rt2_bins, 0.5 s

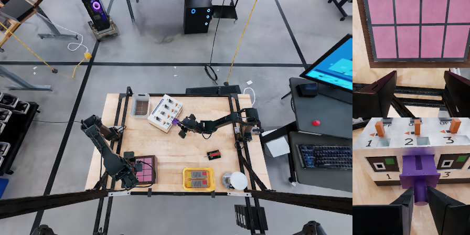R 84 -7 71, 41 71 -57, 87 -50 0, 16. L -239 271 173, 1 0 -100, -100 -9 -1, 58. Camera -296 20 1054, 40 0 -91, 1 -100 0

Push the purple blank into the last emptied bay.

0 131 134 129 128 128 128 251 128 128 128 128 128 128 65
